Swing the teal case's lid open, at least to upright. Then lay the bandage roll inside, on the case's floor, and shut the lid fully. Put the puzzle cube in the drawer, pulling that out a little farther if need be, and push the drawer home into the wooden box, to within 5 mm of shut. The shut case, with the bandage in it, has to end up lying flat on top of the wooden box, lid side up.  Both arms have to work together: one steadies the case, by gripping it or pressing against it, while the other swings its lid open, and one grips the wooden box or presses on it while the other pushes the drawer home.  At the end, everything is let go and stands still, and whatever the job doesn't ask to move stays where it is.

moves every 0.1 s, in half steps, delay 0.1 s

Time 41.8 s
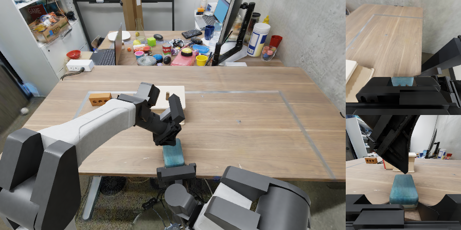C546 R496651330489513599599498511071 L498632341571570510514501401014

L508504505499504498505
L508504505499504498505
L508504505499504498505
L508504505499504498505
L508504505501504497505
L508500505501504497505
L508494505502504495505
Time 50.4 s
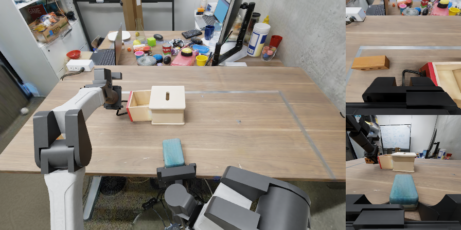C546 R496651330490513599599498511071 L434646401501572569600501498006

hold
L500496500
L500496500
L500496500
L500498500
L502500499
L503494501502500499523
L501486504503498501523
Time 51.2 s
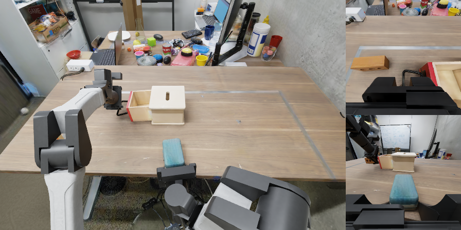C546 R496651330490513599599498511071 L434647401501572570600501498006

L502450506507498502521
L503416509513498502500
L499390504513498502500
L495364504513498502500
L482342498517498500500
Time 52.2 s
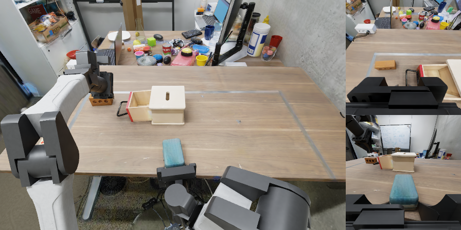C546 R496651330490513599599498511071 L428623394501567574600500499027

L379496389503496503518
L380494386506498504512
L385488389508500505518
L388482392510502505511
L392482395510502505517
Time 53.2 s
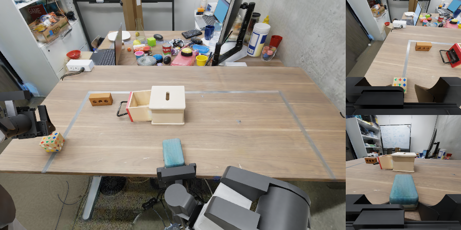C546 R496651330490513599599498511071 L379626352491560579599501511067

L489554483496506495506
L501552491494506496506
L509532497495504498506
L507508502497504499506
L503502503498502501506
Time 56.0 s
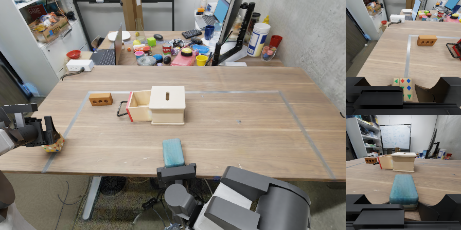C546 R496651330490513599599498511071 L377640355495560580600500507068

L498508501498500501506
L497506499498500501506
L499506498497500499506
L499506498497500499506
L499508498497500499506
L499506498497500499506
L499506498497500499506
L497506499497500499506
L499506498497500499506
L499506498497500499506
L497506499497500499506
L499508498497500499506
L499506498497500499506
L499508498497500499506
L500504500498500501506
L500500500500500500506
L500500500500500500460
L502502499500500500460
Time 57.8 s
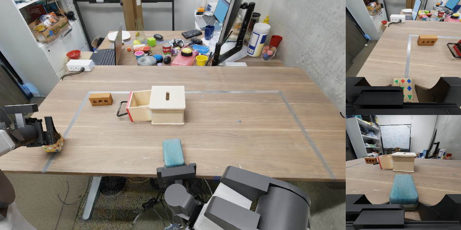C546 R496651330490513599599498511071 L376640356494560580600500507064

L501502497499500498460
L503504497497500499460
L503504497497500499460
L501502497497500499460
L502496499500500500490
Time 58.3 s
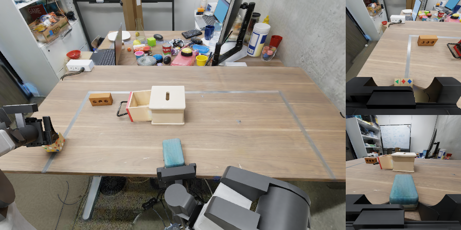C546 R496651330490513599599498511071 L376640356494559580600501507053

L500488500
L499460503503500503490
L496432506506500506490
L501408508506498506490
L502386516509496507490
L521372535512498509490
L540368545513498508490
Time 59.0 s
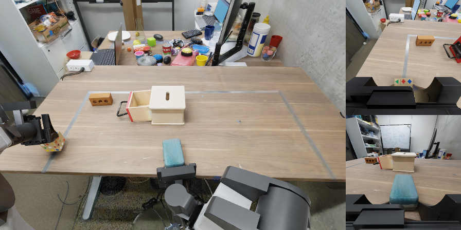C546 R496651330490513599599498511071 L379635355496562579600498506053

L572384557510498505490
L591398563509496501490
L599432568503496497490
L600458570498494494490
L596456571498492494490
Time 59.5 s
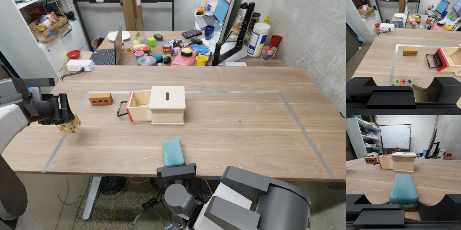C546 R496651330490513599599498511071 L399622367501560580600497500053

L595452574500490494490
L597454573500490494490
L598452571500490494490
L599454573501490496490
L599458575501490496490
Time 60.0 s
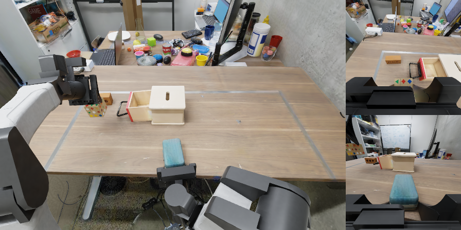C546 R496651330490513599599498511071 L424613380507561579600493497053

L601468574501490496490
L601478574501490496490
L598490571501490496490
L594496570501490496490
L574506556501490496490
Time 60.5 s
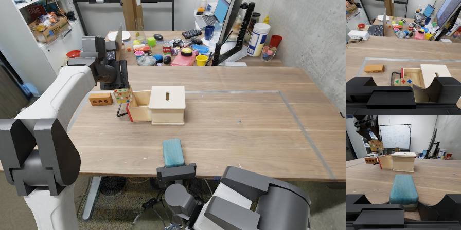C546 R496651330490513599599498511071 L449609394511561578599489495053

L556514548501490497490
L526510525504490499490
L505502509508490499490
L494518502506490500490
L492538490499492503490
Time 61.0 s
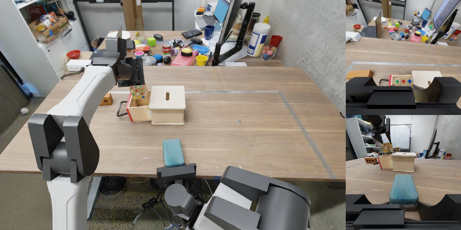C546 R496651330490513599599498511071 L460613402512559580599487495053

L495532491501492502490
L496520495504494501490
L500538494501494502490
L501556496496494501490
L502554495494494502490
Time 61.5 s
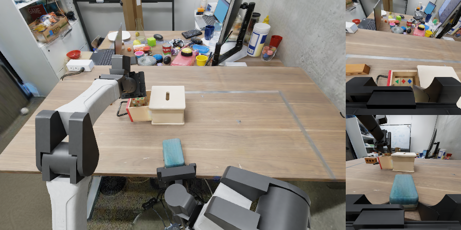C546 R496651330490513599599498511071 L460628401511561578599487497053

L501554496494496502490
L499550496494496502490
L496548495492496503490
L497522499497498503490
L499496504501500502490
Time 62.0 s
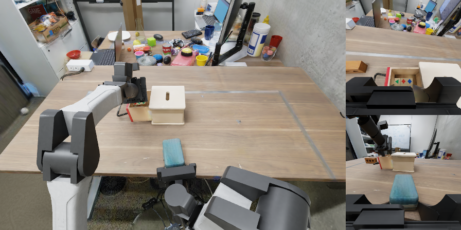C546 R496651330490513599599498511071 L461633401511561578599487497053

L499496503
L499496503
L497498503
L497498503
L497498503
L497498503
L497498503
L497498503
L499496503
L499496504
L499494504
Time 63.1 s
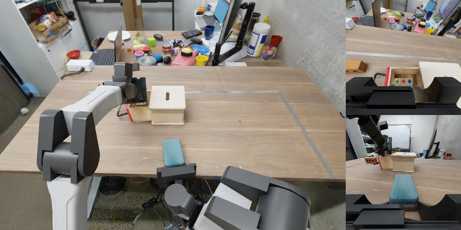C546 R496651330490513599599498511071 L461633401511562578599487497053

L499494504
L499494504
L501498502
L500500500
L500500500500500500514
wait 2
L500502500500500500496
L497502499500500500494
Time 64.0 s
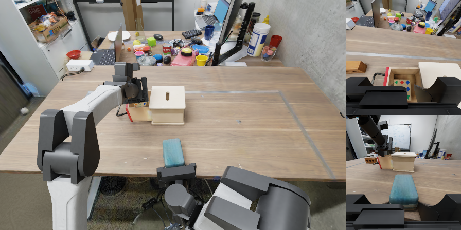C546 R496651330490513599599498511071 L461633401511561578599487497062

L497502499500500500495
hold
hold
hold
R500478500501500502490 L498494501
R499456503504500505490 L499488503
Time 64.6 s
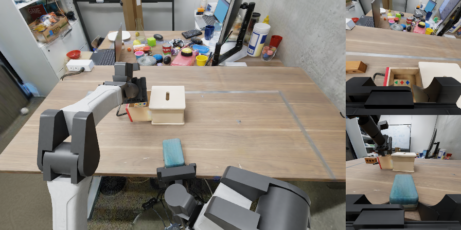C546 R497651330490513599599498511071 L461633401511561578599487496055

R495424508505500509490 L499462503504500501500
R489396517509500512490 L500432506510500498500
R492370520509500514490 L500414506512498498500
R492356520509500514490 L499400504512498498500
R492344524509498514490 L499394503512498498500
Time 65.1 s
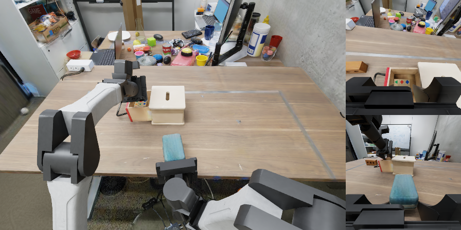C546 R497641330490514598599496511071 L461631400511562577599487497055

R493338528509498514490 L499388504513498500500
R493344541511498513490 L489408504510498498500
R493352551511498513490 L479428508508498497500
R491394574506498506490 L464434496505500496500
R488432590500496500490 L448432491506500494500
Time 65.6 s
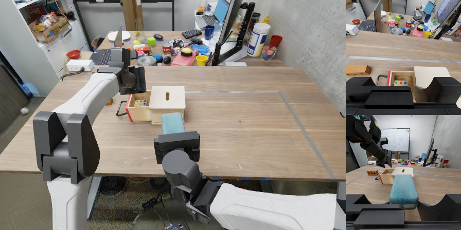C546 R497618336491513599600498509071 L460620400511562578599487497055

R486452603 L423462487503500490494
R483470611 L411482483500502489494
R483484611502494499490 L408526480493504486488
R481488613503494501490 L412572479486506484500
R482490615503494501490 L422578477483508483490
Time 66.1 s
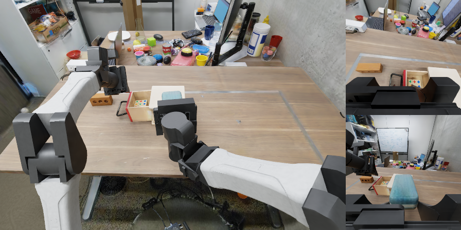C546 R496612357493514599600498507071 L443621399512564576598482500045

R485492618503494501490 L431576480485510482495
R487492617504494501490 L452580485486510484490
R487494617504494501490 L471584489487508488500
R489502604504494501490 L503580497490508489500
R489508593503494501490 L525576504490506491500
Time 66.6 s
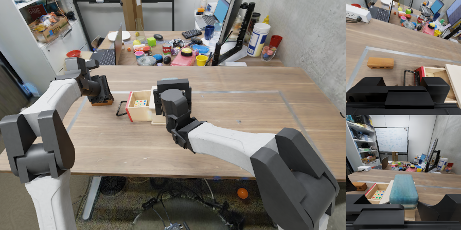C546 R494614380494514599600498507071 L428631398517566573597475500031

R491514569503494501490 L529576504489504493500
R492516554505494502490 L527576505490500495500
R497538527502496499490 L527570509492500496500
R502558510499496496490 L522566509492498496500
R504556505 L518558515495498498500
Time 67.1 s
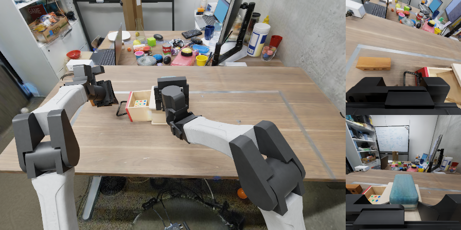C546 R493620391492513599600499508071 L431639401520565573596474498031

R506558500496496495490 L516550520497496499500
R506560500494498496490 L513546519
R506558500494498496490 L512540517
R508554499494498496490 L509530512
R508560497492498495490 L504522511
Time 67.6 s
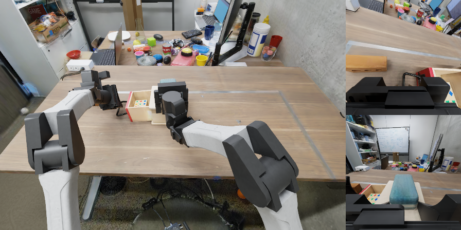C546 R493624391492511599600500508071 L434646404520566572596473498031

R504524488497498497514 L504510505499498498500
R501486480503500501505 L504504499499500498500
R503490473500500500505 L506506498
R505494468 L506506498
R504494464 L506506498
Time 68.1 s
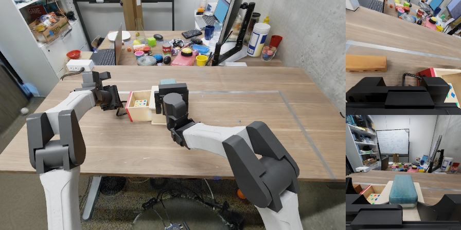C546 R493624390491509599600500509073 L434647404520566573596473498031

R504496464 L506506498
R504496469 L506506498
R503496473499500503500 L506506498
R503496480 L506506498
R503496484 L506506498
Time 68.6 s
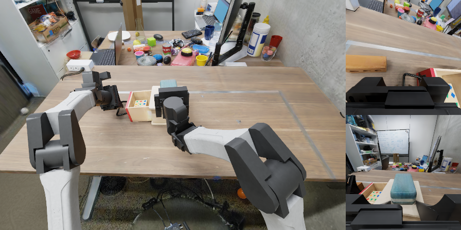C546 R493624386491509599600500509073 L434647404520566573596474498031

R500502489496500499500 L506506498
R499508492492500496500 L504506499
R497506492492500496500 L504506499
R498504494495500498500 L506506498
R498504494 L506506498
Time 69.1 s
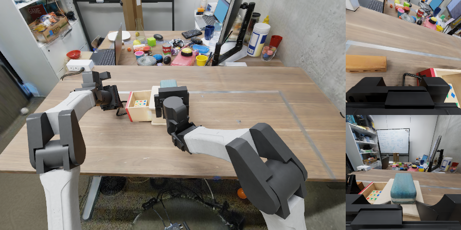C546 R493624386491510599600499509073 L434647404520566573596474498031

R498504494 L504506499
R498504494 L505506496
R498506494 L504506499
R498504494 L504506499
R498504494 L504506499
R498504494 L506506498
R498504494 L504506499
R497504492 L506506498
R498504494 L506506498
R498504494 L506506498
R501536496494500496500 L504504499
R505568496491500493500 L502502499500500500500
R506582494488500491500 L505510496497500499500
R507596489487500492500 L511516494
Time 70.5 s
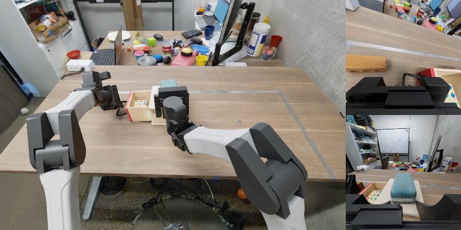C546 R493624386492510599600499508073 L434647404520566573596473498031

R509602488486500490500 L514520493495498498492
R509610488484500491500 L517524489493496498492
R509614488483498489500 L523496492496496499486
R508620487481498490500 L526468495501496502500
R506620487481498488500 L533448503505496502500
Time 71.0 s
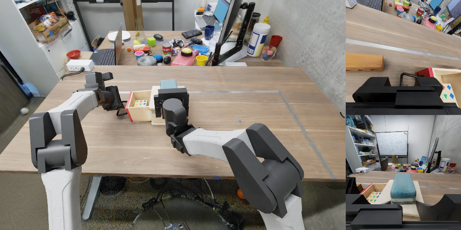C546 R493624386493506600600500507073 L436648404520566572596473499019

R504620488479498489500 L546430509511498500500
R502620489480498490500 L557422511512500498500
R500618489480498490500 L562416512512500498500
R497616491480496492500 L577414513513502495500
R494612494480496492500 L594412513514504493500
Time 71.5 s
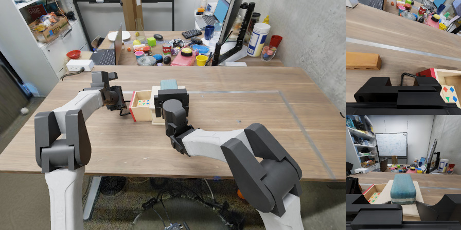C546 R494624386495505600600500505074 L440648404514568572597477503017

R489610493481494494500 L611424513514508491500
R485608495481494494500 L621436511511510490500
R483608493481492494500 L621466505505510490500
R480608492482492496500 L611492502500506489500
R480608490482492496500 L584496502500502494500
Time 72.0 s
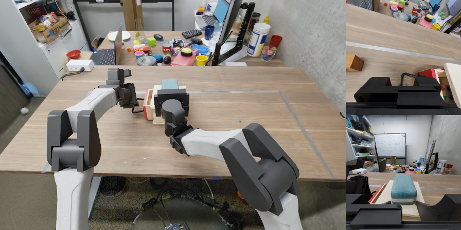C546 R494624387497504600600500503074 L457645405517567572597475499017

R478610491481490494500 L557494505
R477612489481490494500 L533494509499494498500
R475612490479490495500 L525494510499494498500
R479580489482488498500 L524492508
R484550486487488500500 L524492506
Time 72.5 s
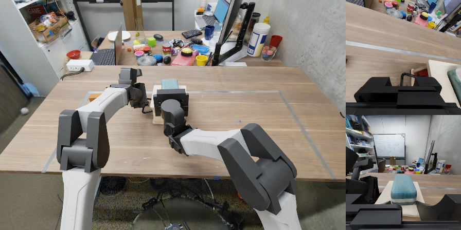C546 R494624388498503600600499502074 L466645404518568571597475500017

R496552484485486499500 L511464507507502495500
R508556482480486497500 L496436508512506493500
R511540479482486496500 L490418508513506495509
R516522479484490497500 L484402508515506495509
R508508469488494496500 L481384507516506496509
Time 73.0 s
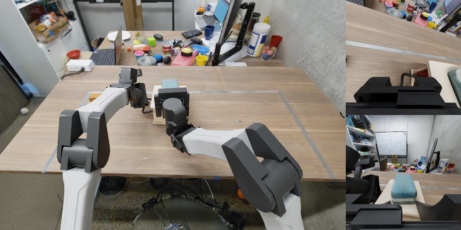C546 R494624387494507600600499506074 L466645404519568571596474500019

R501492461490496497500 L476368509518502498505
R504480452495498498500 L464376490515502499505
R502466442 L459394468511502500505
R504452430 L445404443511502500505
R509434424 L434418424509502501505
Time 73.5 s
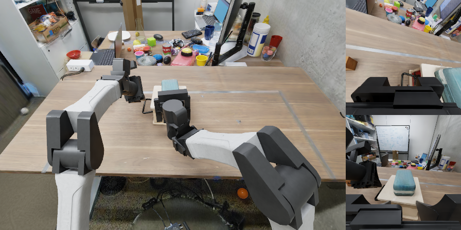C546 R494624378492514599600496508074 L462633401520567571596472499021

R514418427505502507500 L431430416507502502505
R517414430505504509500 L434434418507502502505
R516430445507504508500 L447442430507502502505
R515450458505504507500 L461448444506504500505
R514474474 L475460460506504500505
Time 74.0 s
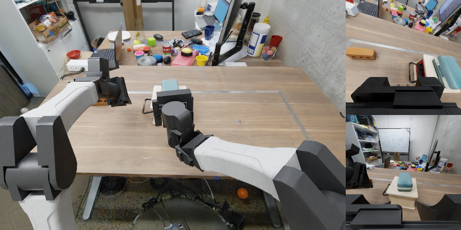C546 R495612365491513599600497509074 L450624386519567572596473500021

R513486483 L483470470504504501505
R507484495504502505500 L494488483503504501505
R499478504506500506500 L502500495500504500500
R499476504506500506500 L501498496500502500505
R499478504506500506500 L501498496500502500505
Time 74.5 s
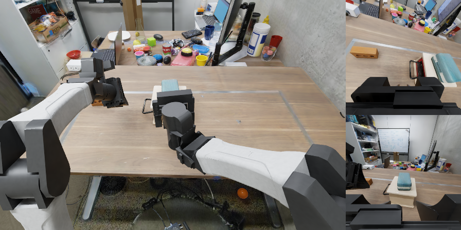C546 R495611363492513599600497509074 L449623383520566572596472498021

R501480502506500504500 L497496497500502500505
R501480502506500504500 L497496497500502500505
R501480502506500504500 L497496497500502500505
R501482502506500504500 L497496497
R501482502 L497496497
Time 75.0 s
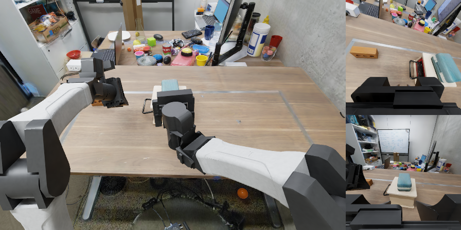C546 R495610363492513599600498509074 L449623383521566572596472498021

R501484502 L497496499501502502505
R501484502 L499496498
R503484501 L497496499
R503484501 L497496499502500499505
R501484502 L497496499
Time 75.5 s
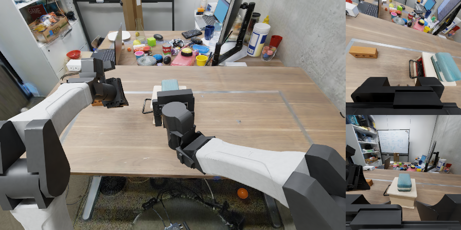C546 R495610363492512599600498509074 L449623382521567571596472497021

R501484502 L499496498
R501484502 L497496499
R503484501 L497496499
R503484501 L497496499
R503488501 L497496499501498502505
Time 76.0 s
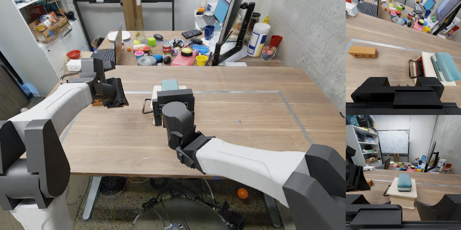C546 R495610363492512599600498509074 L449623382522567571596472497021

R503488501 L497496499
R503488501 L497496499
R503488501 L496496499
R503488501 L496496499
R502490499 L496496499
R502490499 L496496499
R502490499 L497496499
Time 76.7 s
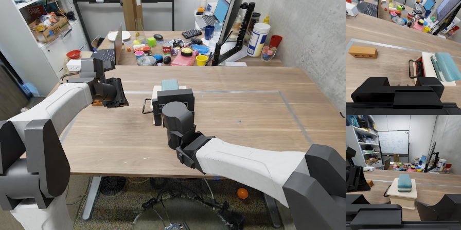C546 R495609363492511599600499509074 L449623382522567571596472497021

R503490501 L497496499
R503490501 L497496499
R502490499 L496496499
R502492499 L496496499
R502490499 L496496499
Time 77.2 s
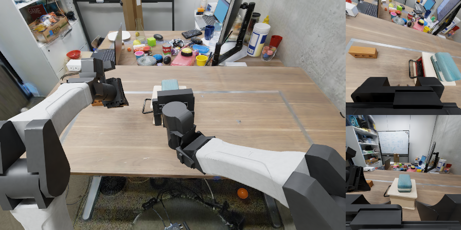C546 R495609363492511599600499509074 L449623382522567571596472497021

R502492499 L496496499
R502492499 L497496499
R502492499 L497496499
R504490499 L497496499
R502490499 L499496498
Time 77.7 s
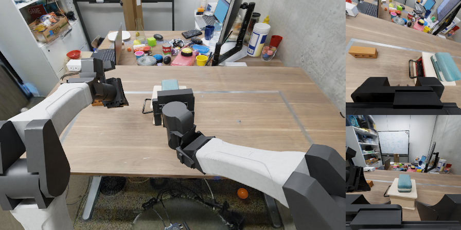C546 R495609363492511599600499509074 L449623382522567571596472497021

R502492499 L500496500
R502492499 L499496498
R502492499 L497496499
R502492499 L497496499
R504492499 L500496500
R504492499 L500496500
R504494499 L499496498
done
